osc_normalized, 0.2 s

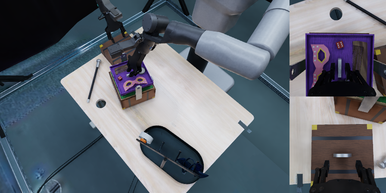R 352 -286 119, 4 50 -87, 100 -9 0, 57. L 458 -64 158, 40 -14 -90, -33 -94 -1, 22. Camera 731 332 879, -30 -33 -90, -74 67 0

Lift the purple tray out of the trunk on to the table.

[0.000, 0.000, 0.000, 0.000, 0.000, 0.000, -0.61, -0.001, -0.001, -0.024, 0.000, 0.000, 0.000, 0.40]
